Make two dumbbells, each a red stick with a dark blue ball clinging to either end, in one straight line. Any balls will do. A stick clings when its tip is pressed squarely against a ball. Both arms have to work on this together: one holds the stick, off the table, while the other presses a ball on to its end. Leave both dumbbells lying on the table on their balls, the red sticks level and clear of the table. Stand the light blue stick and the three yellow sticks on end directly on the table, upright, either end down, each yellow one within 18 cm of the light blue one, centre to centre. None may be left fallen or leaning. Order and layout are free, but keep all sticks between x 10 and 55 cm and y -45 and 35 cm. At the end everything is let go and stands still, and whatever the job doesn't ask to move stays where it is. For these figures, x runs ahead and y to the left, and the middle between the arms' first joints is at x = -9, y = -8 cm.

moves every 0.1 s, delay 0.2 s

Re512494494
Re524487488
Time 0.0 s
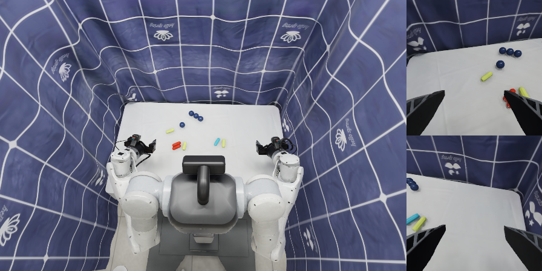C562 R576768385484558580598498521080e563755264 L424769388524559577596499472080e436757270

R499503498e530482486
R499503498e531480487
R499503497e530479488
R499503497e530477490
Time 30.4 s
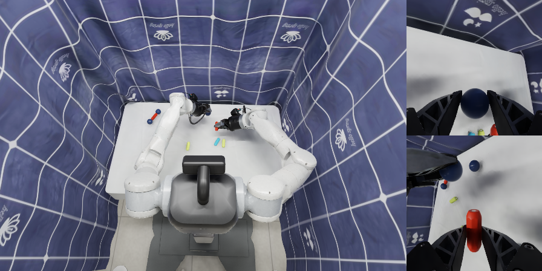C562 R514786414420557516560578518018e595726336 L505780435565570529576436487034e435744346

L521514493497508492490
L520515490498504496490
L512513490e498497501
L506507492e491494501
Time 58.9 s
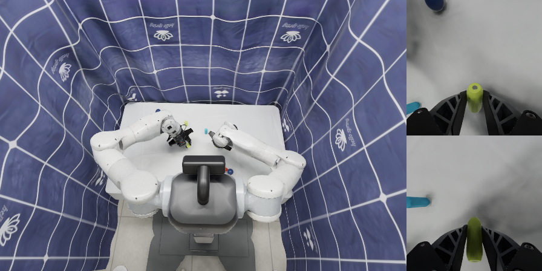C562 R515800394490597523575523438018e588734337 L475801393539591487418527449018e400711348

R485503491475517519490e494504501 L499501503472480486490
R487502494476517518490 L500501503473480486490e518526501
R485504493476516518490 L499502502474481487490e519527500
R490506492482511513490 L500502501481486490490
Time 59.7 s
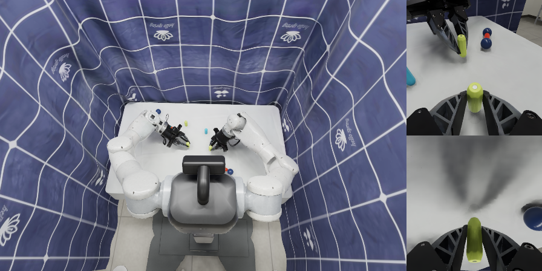C562 R506801388447583480536500407018e582741335 L475800393578552465459500409018e411725350

L501499501
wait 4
R501506500 L500505500
R501513500 L500511501500500499490
R501512499 L500511500
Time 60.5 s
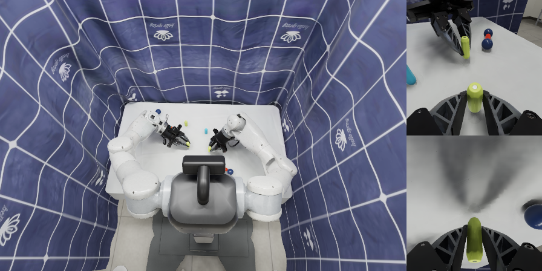C562 R505801387446582479536500407018e581742334 L475801394578552465460500409018e411725350

R500508498e493508495 L500507500
R499504499500500500516e493508495 L500503500500500500516
R496502497499500501516 L500502500500500500516
R498501498500500500511 L500501500501500500512
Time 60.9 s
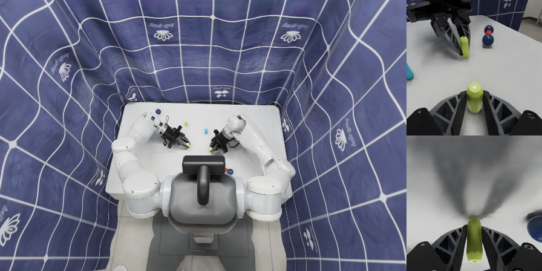C562 R506805388447582480536500407020e579744334 L475804394579551465460500409019e414727350

Le500496503
R502493501 L496495501e497492503
R505487502 L492490502
R511471504502497500500 L487478505
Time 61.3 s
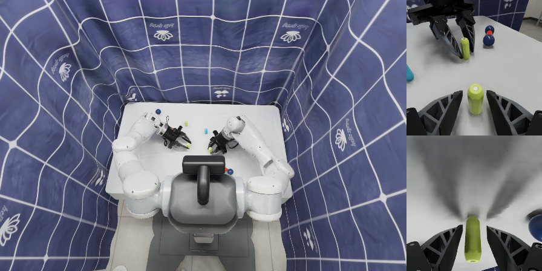C562 R505805387447582479536500407032e579744333 L476804394579551466460501408032e414726351

R516458506505494499500 L482468507
R521455509513485497500 L475463510
R525458508518478496500 L471462510
R520471507515482497500 L476473508500500500500
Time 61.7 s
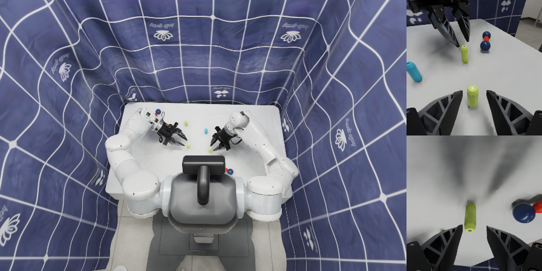C562 R509793387449583479544504410032e583741334 L469795396578551465459500409032e409721350

R517483506510488497500 L483483506
R508493502505494498500 L492493503
R503496501 L496498502
hold
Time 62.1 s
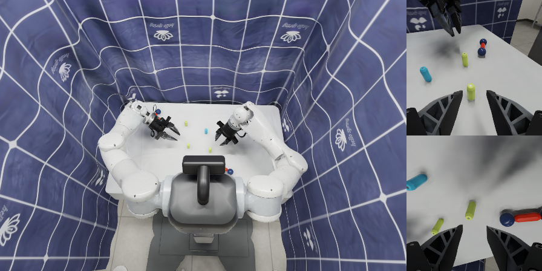C562 R516783389456588483563517424032e589733337 L461785398578551465459500409032e405717350

hold
hold
hold
hold
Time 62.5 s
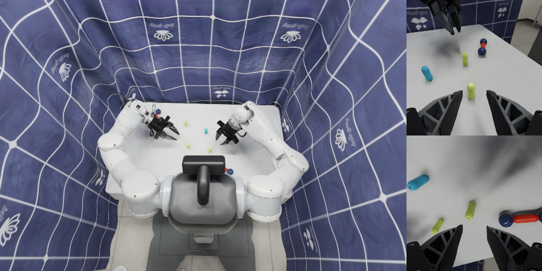C562 R517783389457589484564518425032e590732337 L460785398578551465459500409032e405716350

hold
hold
hold
hold
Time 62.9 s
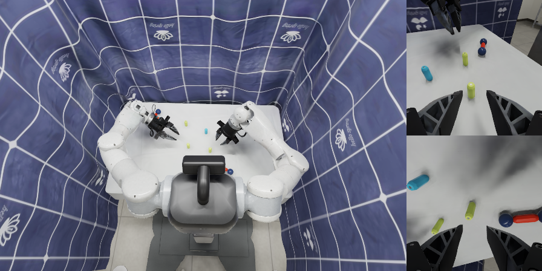C562 R517783389457589484564518425032e590732337 L460785398578551465459500409032e405716350

hold
hold
hold
hold
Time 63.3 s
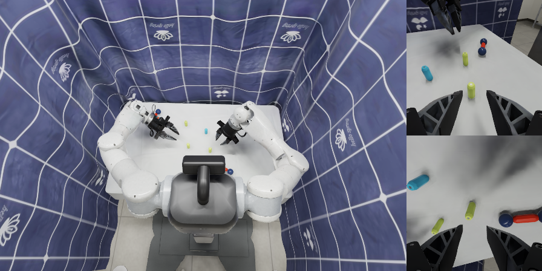C562 R517783389457589484564518425032e590732337 L460785398578551465459500409032e405716350

hold
hold
hold
hold
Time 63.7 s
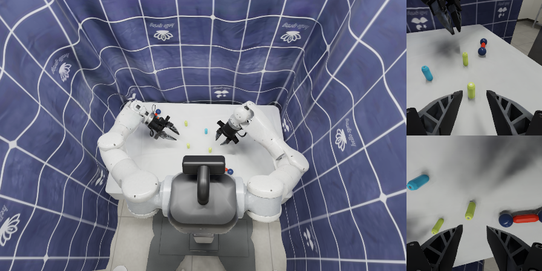C562 R517783389457589484564518425032e590732337 L460785398578551465459500409032e405716350

done
